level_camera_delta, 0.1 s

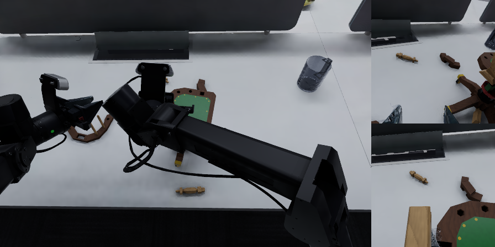R -78 507 410, 4 50 87, 100 5 -8, 8. L -243 513 397, 60 28 75, 80 -27 -54, 35. Camera 707, -2 84 54, 100 3 0

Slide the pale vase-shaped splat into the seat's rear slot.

R495498499500498502492 L500500500500500500501
